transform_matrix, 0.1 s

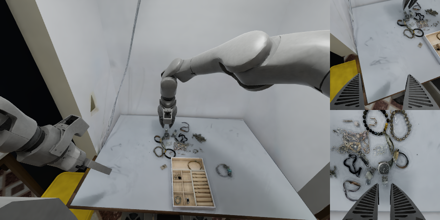R 397 11 64, 29 1 -96, 0 100 1, 31. L 62 274 145, 38 -14 -91, -35 -94 0, 119. Base. Camera -236 23 577, 85 0 -53, 1 -100 2
right matrix: -0.957 0.004 0.290 0.397 0.006 1.000 0.007 0.011 -0.290 0.008 -0.957 0.064; gripper: 0.031
left matrix: 0.853 -0.354 0.383 0.062 -0.324 -0.935 -0.143 0.274 0.409 -0.002 -0.912 0.145; gripper: 0.119
base: 0.000 0.000 0.000

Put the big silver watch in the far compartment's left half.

right matrix: -0.958 0.002 0.288 0.397 0.004 1.000 0.007 0.012 -0.288 0.008 -0.958 0.062
left matrix: 0.854 -0.354 0.382 0.062 -0.324 -0.935 -0.143 0.274 0.408 -0.001 -0.913 0.145
